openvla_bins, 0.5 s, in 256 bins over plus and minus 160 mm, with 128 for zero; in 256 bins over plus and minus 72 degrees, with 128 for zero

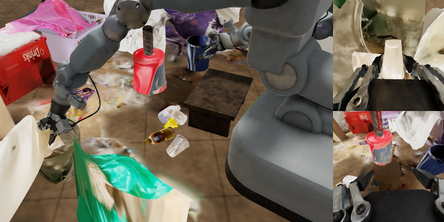R 160 -273 1529, -71 24 67, 47 -55 69, 101. L -455 131 1129, -45 87 21, -45 -2 -89, 50. Camera 928, 0 -79 -61

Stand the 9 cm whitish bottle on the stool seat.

128 128 128 128 128 128 255 132 122 126 128 129 127 155
